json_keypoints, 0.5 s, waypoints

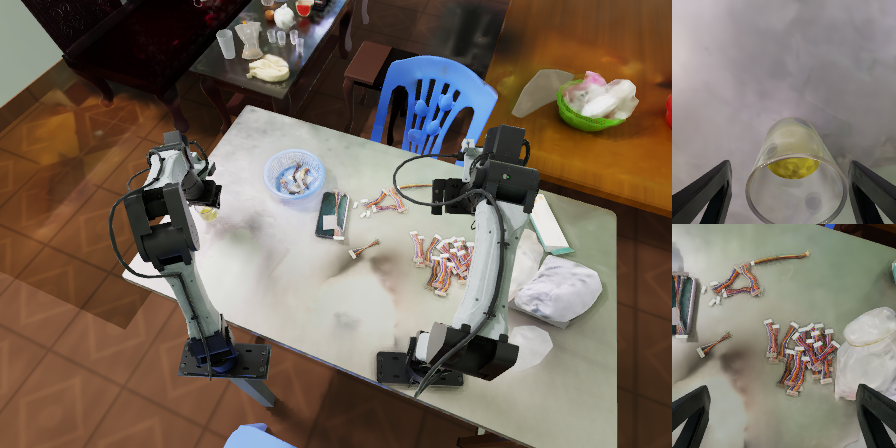R 273 -275 311, 49 -1 -87, -1 -100 1, 97. L 403 357 65, 16 0 -99, -6 -100 -1, 77. Camera -187 -35 956, 52 2 -85, 5 -100 1
{"right": {"points": [214.6, -274.1, 416.0, 273.8, -216.8, 310.9, 272.7, -334.1, 311.8]}, "left": {"points": [383.5, 356.8, 183.8, 400.6, 308.8, 64.8, 406.0, 405.6, 66.0]}}

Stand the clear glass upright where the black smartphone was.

{"right": {"points": [214.4, -274.0, 416.1, 273.6, -216.2, 311.0, 272.7, -334.3, 311.9]}, "left": {"points": [381.1, 356.5, 164.6, 392.2, 309.5, 45.6, 397.2, 400.8, 45.1]}}
